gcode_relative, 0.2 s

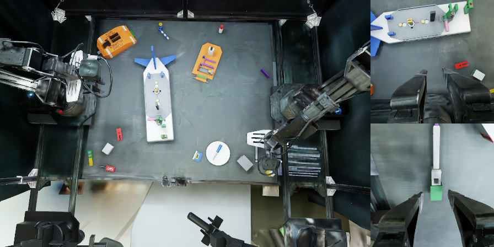R -135 -317 36, 6 -1 -100, 2 100 0, 35. L -7 265 258, 0 -48 -88, -100 0 0, 21. Camera -248 -16 963, 18 0 -98, 3 -100 0

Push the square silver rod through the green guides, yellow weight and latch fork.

T1 G91 G1 X0.5 Y-0.6 Z-7.3 A0.0 B0.0 C0.0 S35.3
T2 G91 G1 X0.0 Y0.0 Z0.0 A0.0 B0.0 C0.0 S21.7
